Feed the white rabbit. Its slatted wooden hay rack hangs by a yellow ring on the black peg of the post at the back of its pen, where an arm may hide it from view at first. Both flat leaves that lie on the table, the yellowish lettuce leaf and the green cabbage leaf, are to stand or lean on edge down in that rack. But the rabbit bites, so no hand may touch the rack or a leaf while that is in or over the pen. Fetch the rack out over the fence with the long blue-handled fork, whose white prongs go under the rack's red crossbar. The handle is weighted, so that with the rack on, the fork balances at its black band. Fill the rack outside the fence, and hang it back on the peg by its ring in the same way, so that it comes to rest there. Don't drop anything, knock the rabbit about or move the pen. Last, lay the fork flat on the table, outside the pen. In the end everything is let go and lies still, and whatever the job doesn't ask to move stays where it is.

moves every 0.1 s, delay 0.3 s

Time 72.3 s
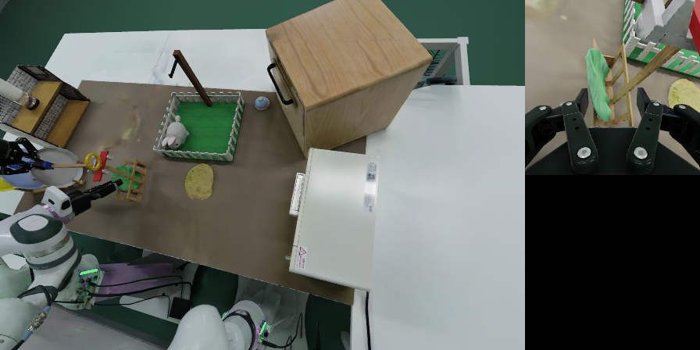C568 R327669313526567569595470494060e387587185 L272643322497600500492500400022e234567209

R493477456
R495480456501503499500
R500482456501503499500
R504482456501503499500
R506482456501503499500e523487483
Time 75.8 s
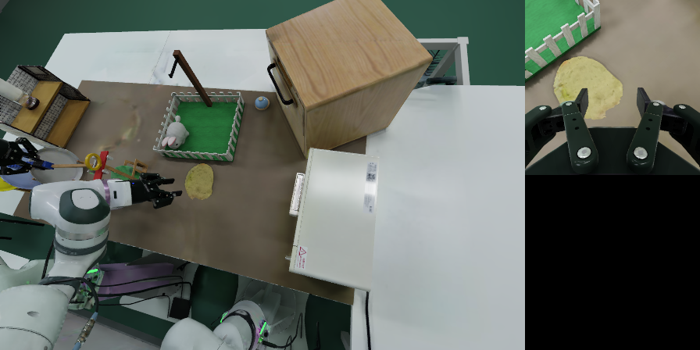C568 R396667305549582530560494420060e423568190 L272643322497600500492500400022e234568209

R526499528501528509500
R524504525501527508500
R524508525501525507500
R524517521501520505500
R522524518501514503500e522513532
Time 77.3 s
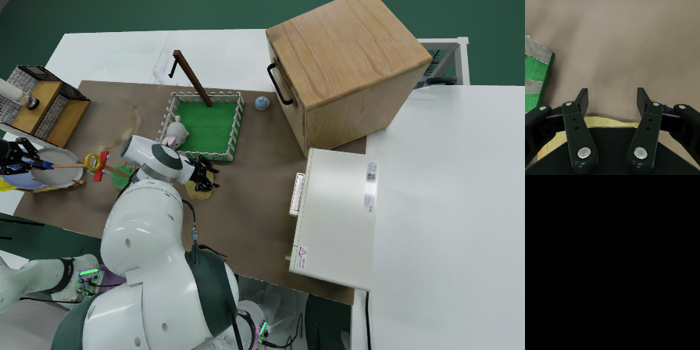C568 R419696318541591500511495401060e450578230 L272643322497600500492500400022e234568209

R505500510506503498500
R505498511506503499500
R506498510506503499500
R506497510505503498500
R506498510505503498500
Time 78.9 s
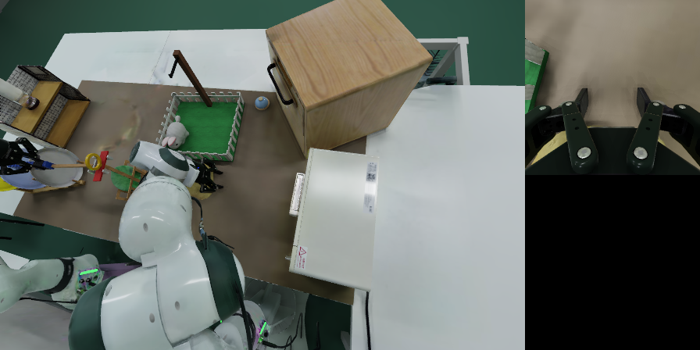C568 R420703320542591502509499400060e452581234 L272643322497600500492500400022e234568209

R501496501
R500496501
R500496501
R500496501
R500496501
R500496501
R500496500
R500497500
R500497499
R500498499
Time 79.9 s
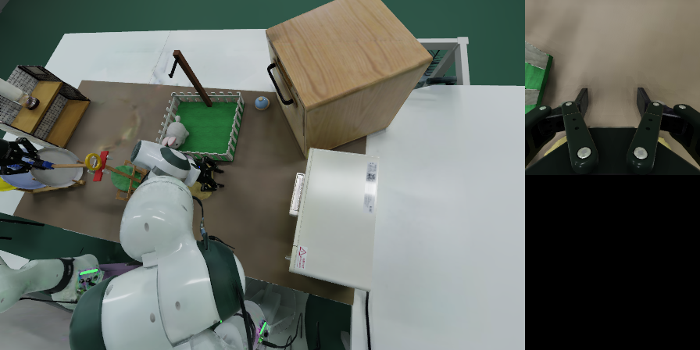C568 R421703321542591503508500400060e452581234 L272643322497600500492500400022e234568209

hold
hold
hold
R501501498
R501501498
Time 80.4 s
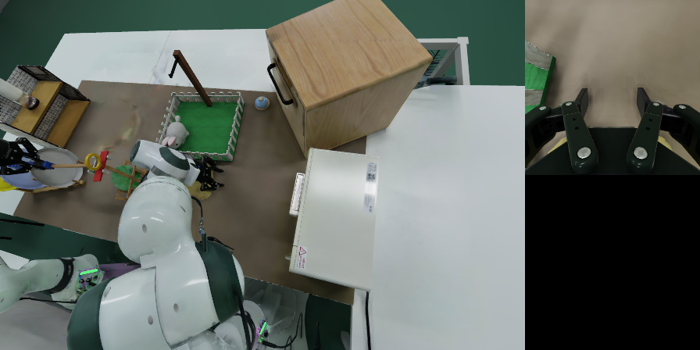C568 R421702321542591504508501400060e451580234 L272643322497600500492500400022e234568209

R501501498
R501501498
R501501498
R499502498
R496503499
R493505499
R490507499
R485506499
R482506500
R478506501
R477505502499499500500
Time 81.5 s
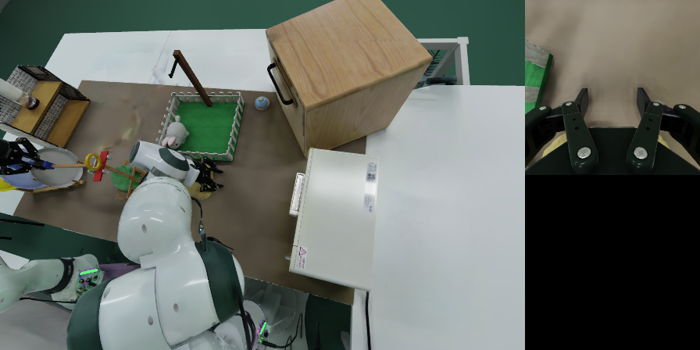C568 R420703320542591504509500400060e451580234 L272643322497600500492500400022e234568209

R477505506499495499500
R478504509499491499500
R478504511499487499500
R478504511498485500500
R476505511498483500500
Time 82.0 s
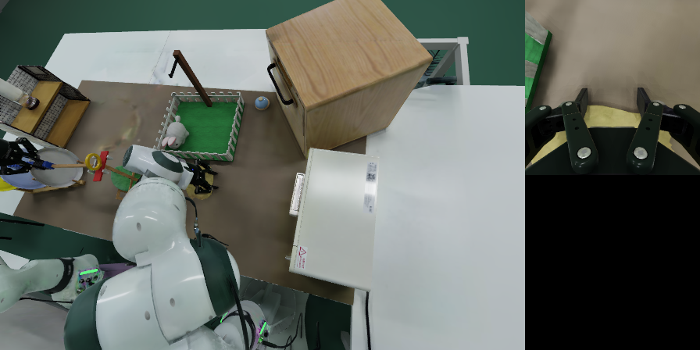C568 R414703320542591506512501401060e450581235 L272643322497600500492500400022e234568209

R475506512498482501500
R474506511498481501500
R474506511499481501500
R474507509499481502500
R474507506499481502500
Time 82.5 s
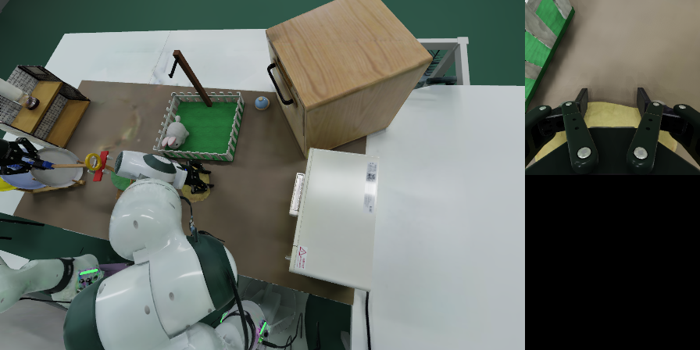C568 R408702321542590513529501404060e449581236 L272643322497600500492500400022e234568209

R474508504498482501500
R474507502498482501500
R474507501498482501500
R474507500499482501500
R474507500499482501500
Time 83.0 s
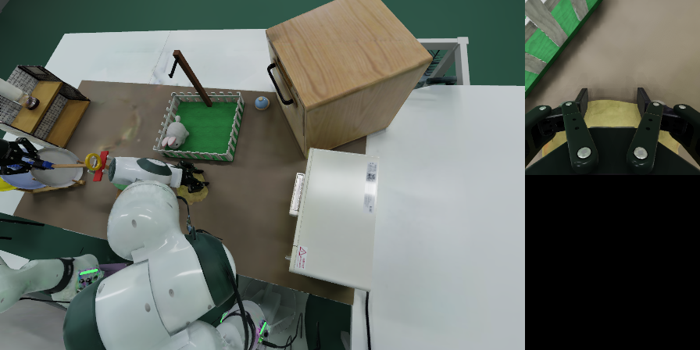C568 R401702323538590522548501413060e448581236 L272643322497600500492500400022e234568209

R475507499499483501500
R475506497499484501500
R475506495498484501500e494500501
R476506494499484501500
R477505493499484501500
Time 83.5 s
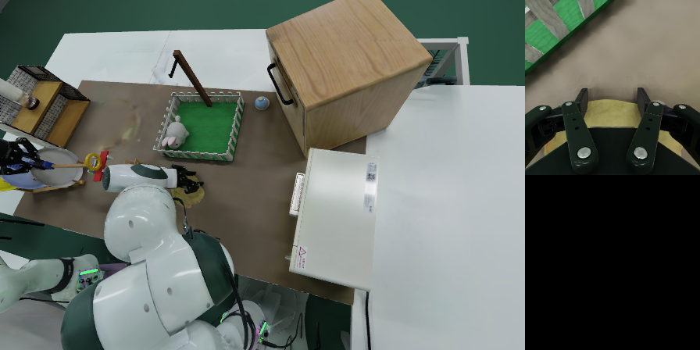C568 R394703323533590528565500424060e448581236 L272643322497600500492500400022e234568209

R478504491499485500500
R478503489499486500500
R478503488500486500500
R480503488500487500500
R482503488500487500500
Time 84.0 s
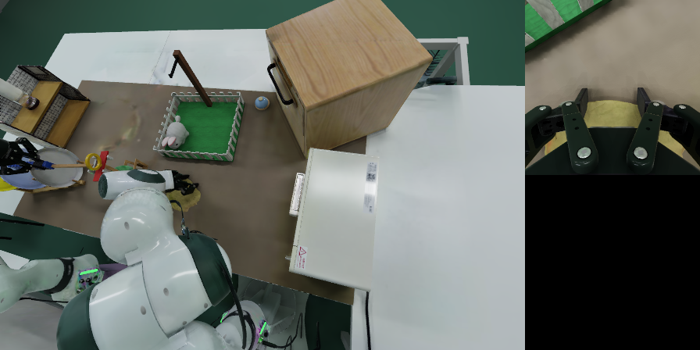C568 R387703321527591532576500435060e447581235 L272643322497600500492500400022e234568209

R483503487500488500500
R483503486500488500500
R484503485500488500500
R484502484500489500500
R485502484499489500500
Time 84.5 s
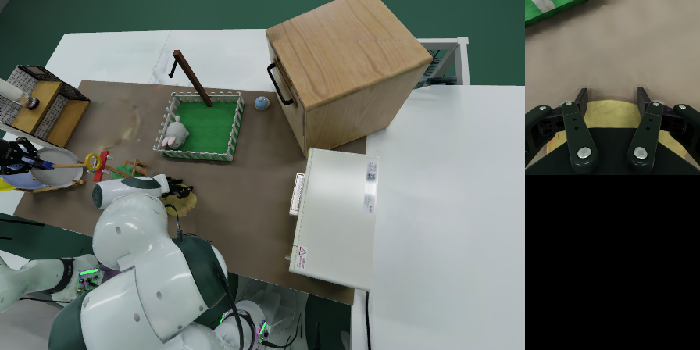C568 R381703317523591536584500446060e446580234 L272643322497600500492500400022e234568209

R486502484499490500500
R488502485499490500500
R489502484500491500500
R489502484500491500500
R490502483500491500500
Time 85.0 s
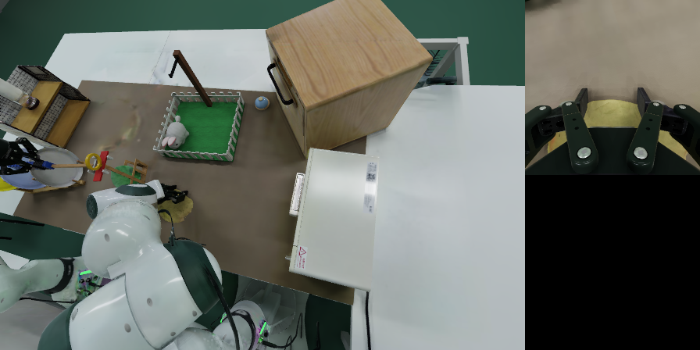C568 R375703311519590538590500456060e444578231 L272643322497600500492500400022e234568209

R489502481499491501500
R488503480499491501500
R488503479499491501500
R488503478499491501500
R488503478499492500500
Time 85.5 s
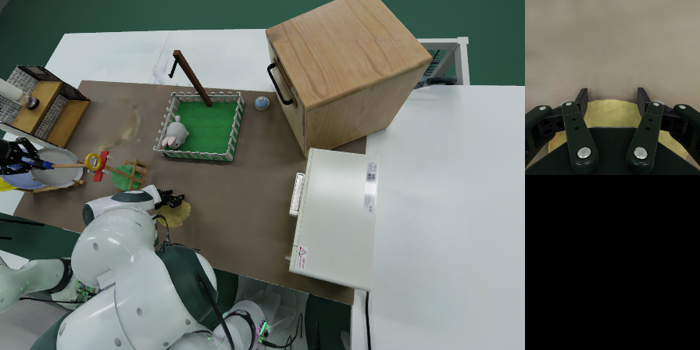C568 R372703306516590540593500464060e443577229 L272643322497600500492500400022e234568209

R490501480499493500500
R491502480499493500500
R491501479499493501500e491492484
R491502478499493501500e491492483
R491502477499493501500
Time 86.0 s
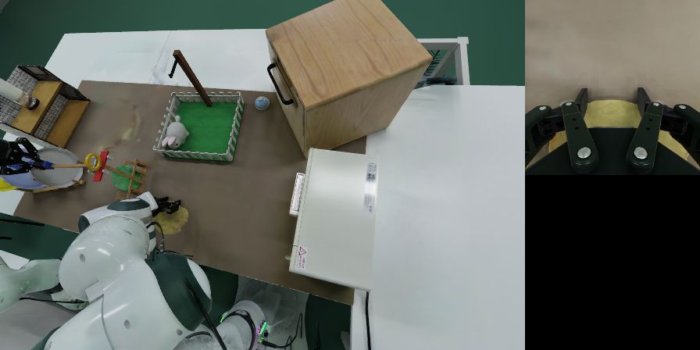C568 R368703300513590541596500471060e442575226 L272643322497600500492500400022e234568209

R490502476498493500500
R490502474498493501500
R490502474498494501500
R490503473498494501500
R490503473498494501500
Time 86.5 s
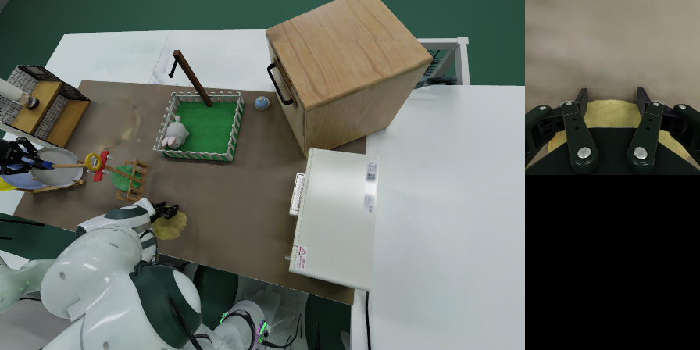C568 R366703295510590543598500478060e440573221 L272643322497600500492500400022e234568209

R490503472497494501500
R490504471497493501500
R491503473498494501500
R491502475498494501500
R491501476498494501500
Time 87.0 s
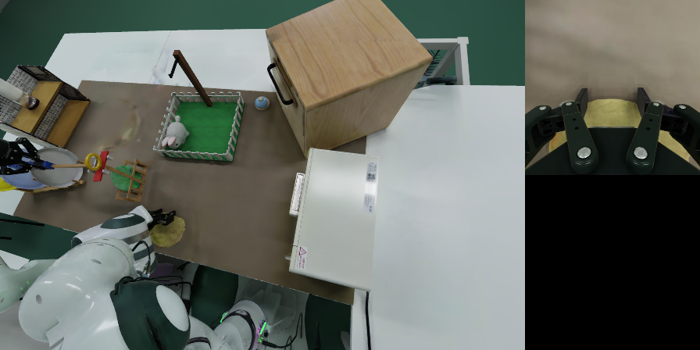C568 R364703288507590543599500484060e438570216 L272643322497600500492500400022e234568209

R491502475498493501500
R492502481499494501500e482495474
R493501483499495501500e489497482
R492501484499495500500
R491501483499494501500
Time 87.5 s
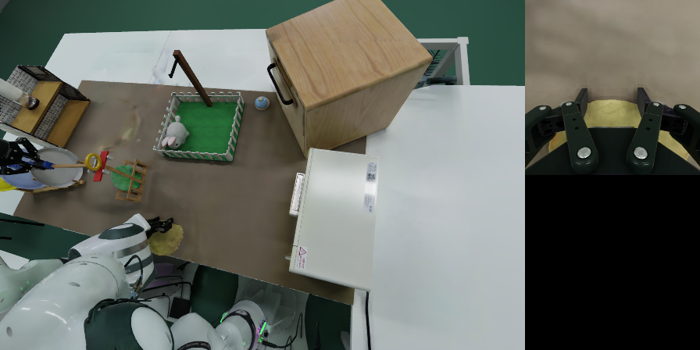C568 R362703281505590543599500490060e435569209 L272643322497600500492500400022e234568209

R491501485498495501500e508500504
R490502484498495502500
R490502481497495502500
R489502481497495502500
R489502479497495503500
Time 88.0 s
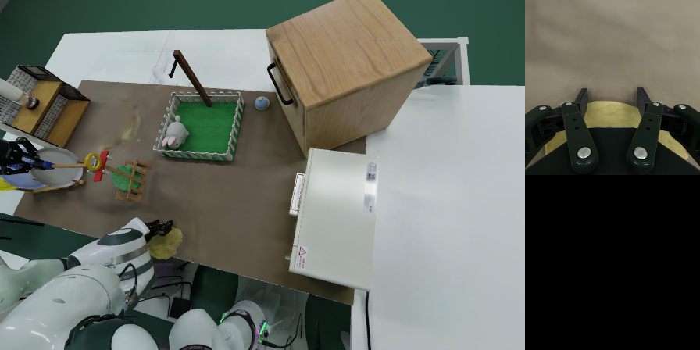C568 R362703278505589544600498493060e433568205 L272643322497600500492500400022e234568209

R489502478497495503500
R489502478496496503500
R489502479496497503500
R490502481496498503500
R490502482497498502500
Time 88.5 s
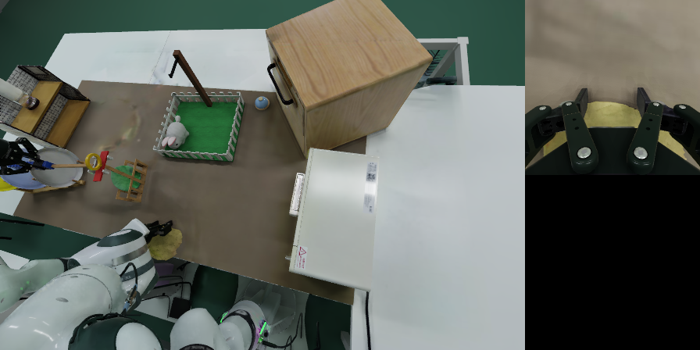C568 R362703278503589545600498497060e434568206 L272643322497600500492500400022e234568209

R490502482497498502500
R490502483497498502500
R490502483497498502500
R491501485497498502500
R495501490
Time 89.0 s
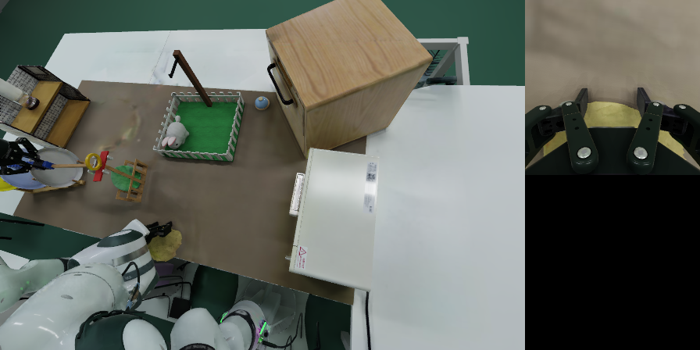C568 R362703277503589545600498498060e435568206 L272643322497600500492500400022e234568209

R496501492
R496501493
R497501494
R497501495
R497501495
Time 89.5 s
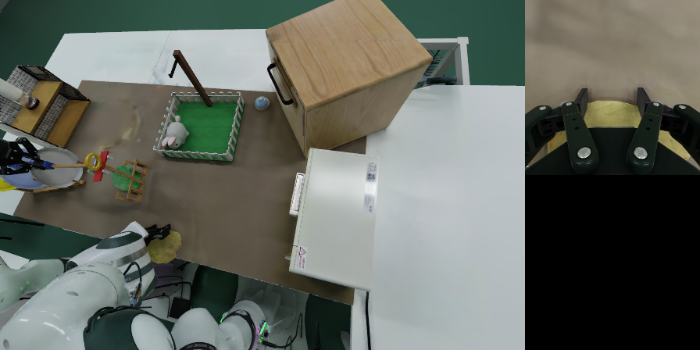C568 R360703274501590543600499499060e437568208 L272643322497600500492500400022e234568209

R497501496
R497501496
R497501496
R497501496
R498501496
R498501496
R498501497
R498501497
R498501497
R498501497
R498501497
R498501498
R499501498
R499501498
R499501498
R499501498
R499501498
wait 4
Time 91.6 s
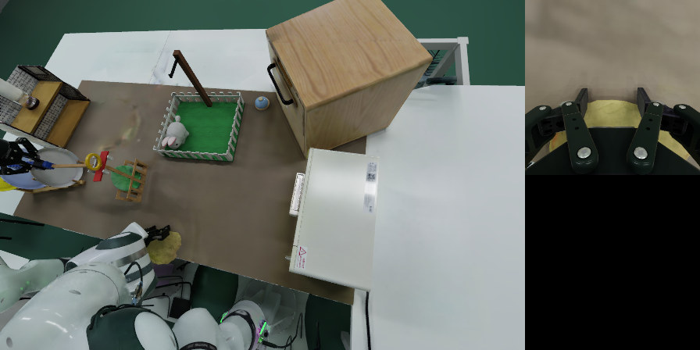C568 R360703273500591542600500499060e438568208 L272643322497600500492500400022e234568209

hold
R499496502
R499491505
R499481505
R499471507
R499462511501498497500
R499455515502495494500
R498457511503492489500
R496461506504490486500
R494472497504489483500
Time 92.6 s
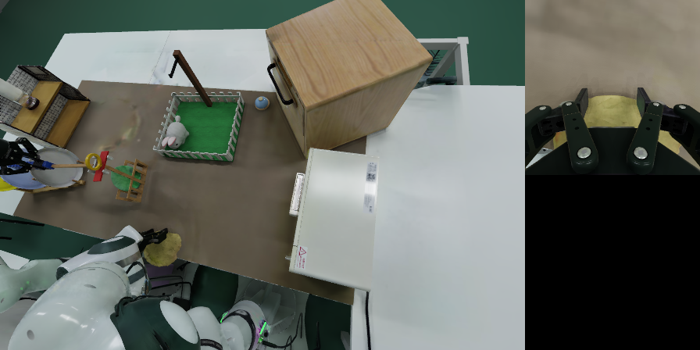C568 R360699270503591542600496501060e445569211 L272643322497600500492500400022e234568209

R492481491504488481500
R490486487505488479500
R488488485505488478500
R486489486506488478500
R485489487507488478500
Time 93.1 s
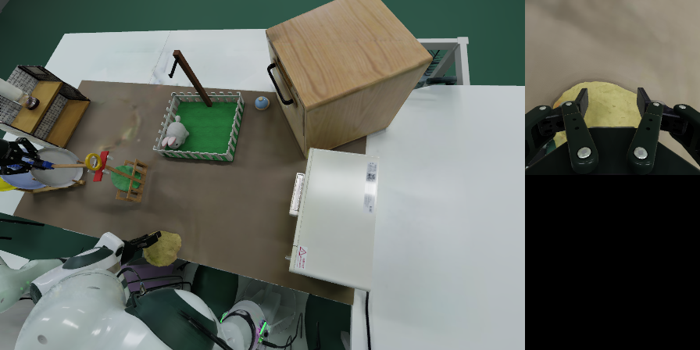C568 R360692264513588546596478516060e449569212 L272643322497600500492500400022e234568209

R484488488508488477500
R483488487508488477500
R482488486508488477500
R481487486508488478500
R480487485508487478500
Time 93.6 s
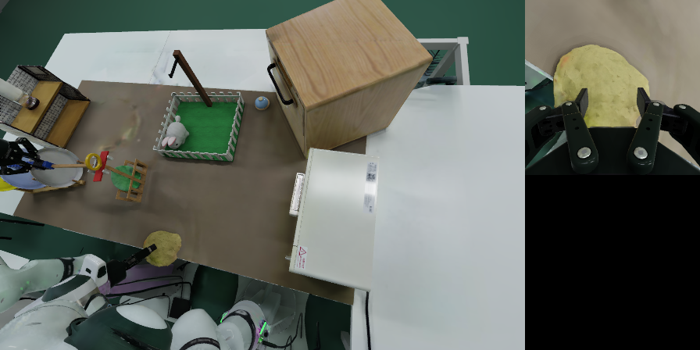C568 R359692251526581552583453531060e438568206 L272643322497600500492500400022e234568209

R479487484508487478500
R479488487507488478500
R479490490507488478500
R479499494507489480500
R479506497507491483500
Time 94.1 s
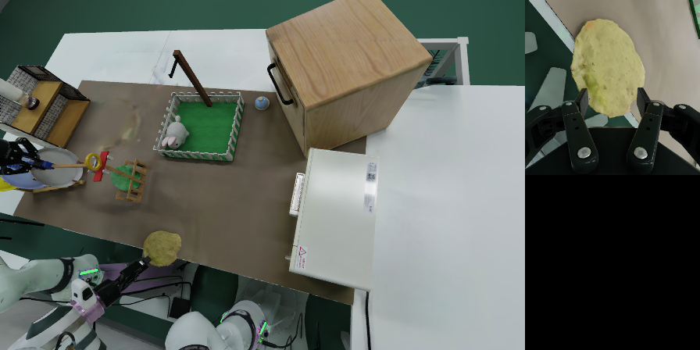C568 R358693241536570562560432542060e424568192 L272643322497600500492500400022e234568209

R480510499506492486500
R478509501505494490500
R477508503504495493500e470522458
R476507505502496495500e475520465
R476505506502497497500
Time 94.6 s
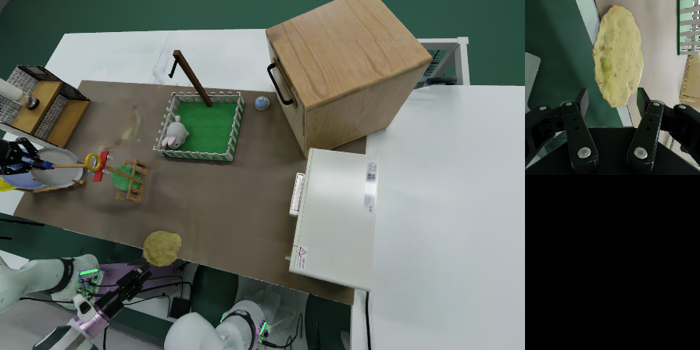C568 R358697235542557571536418544060e412572177 L272643322497600500492500400022e234568209

R475503507502497498500
R475503507501497499500
R475503505501497499500
R476503504501497499500
R476501503
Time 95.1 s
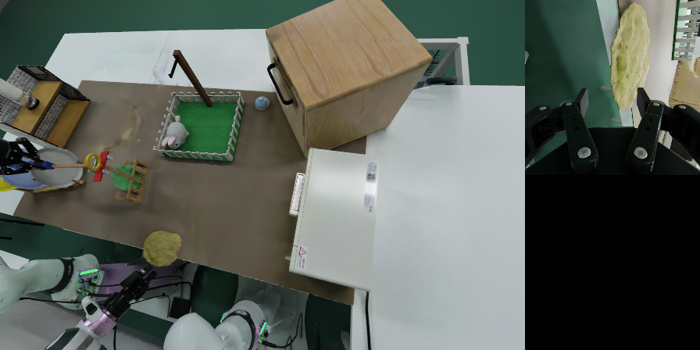C568 R358702235543551574527414543060e406577168 L272643322497600500492500400022e234568209

R476499503
R475497503
R475496503
R476495502
R479495503
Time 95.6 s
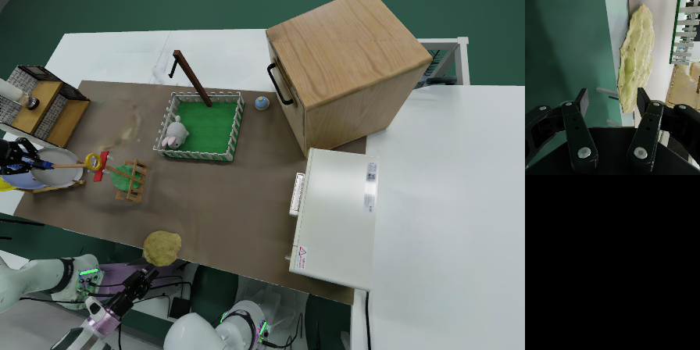C568 R358704236543549576523413543060e403579165 L272643322497600500492500400022e234568209

R486496504
R493498504
R498499503
hold
hold
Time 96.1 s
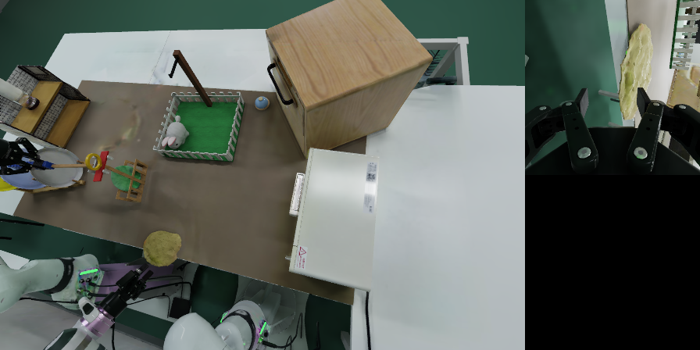C568 R352703236542550576524413543060e402580163 L272643322497600500492500400022e234568209

hold
R502500499
hold
R502500499
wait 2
R502500499
hold
R507500504499500500480
R512500509499500500480
R514500513499500500481
R513499515
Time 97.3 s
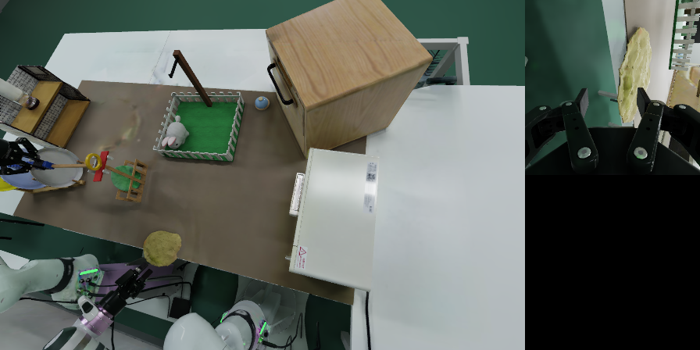C568 R352703237542549576524413543060e401581163 L272643322497600500492500400022e234568209

R511498516
R509498517
R508496516
R507494515
R504490510
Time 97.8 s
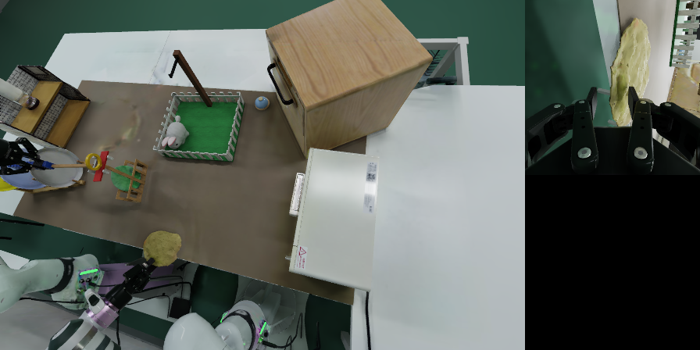C568 R357704242543550575525413543040e402580164 L272643322497600500492500400022e234568209

R502487506
R500483503
R501480501
R503475502
R505472502
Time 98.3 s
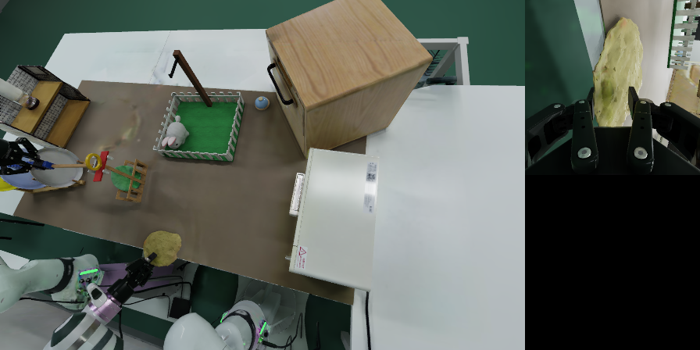C568 R359702246543550575525413544040e404578167 L272643322497600500492500400022e234568209

R506470504
R506469505
R505476504
R505483502
R504489501
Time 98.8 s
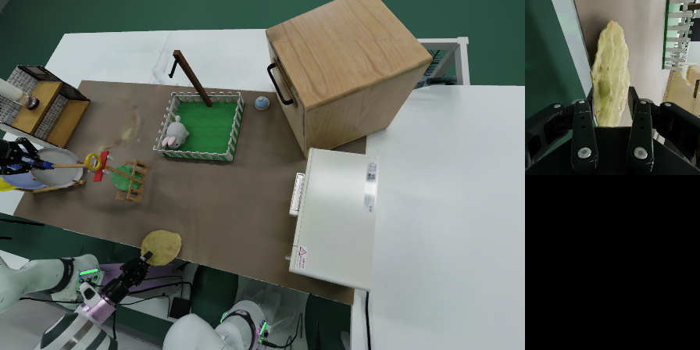C568 R359695247542551575525414544040e409574172 L272643322497600500492500400022e234568209

R503491501
R502492501503498499500
R502491502504498499500
R501493501503499499500
R501496501e502499499
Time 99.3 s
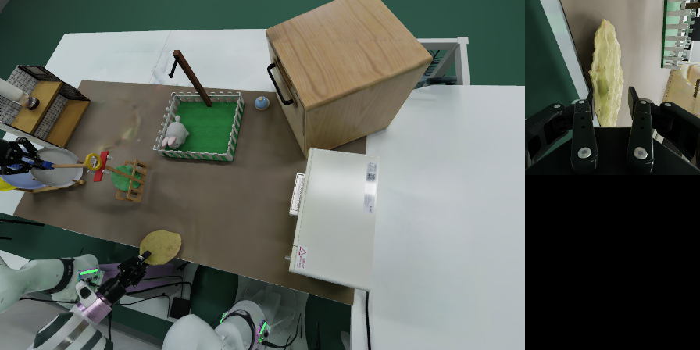C568 R360692247542552574526415546040e413571178 L272643322497600500492500400022e234568209

R500498501
hold
hold
hold
hold
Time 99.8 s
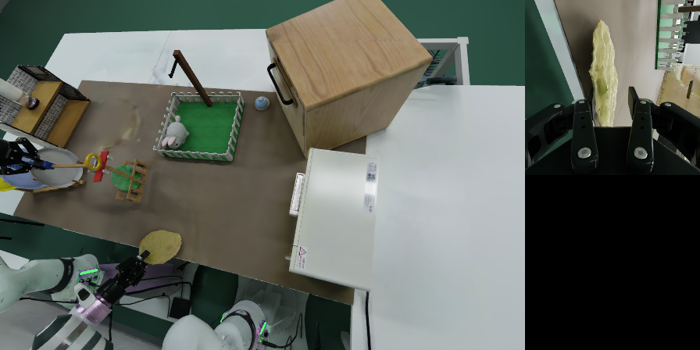C568 R360690248542550576523413544040e414571178 L272643322498600500492500400022e234568209

R500500500500500501460
R500500500500500500460
R500500500500500500461
R500500500500500500477
R500500500500500500492
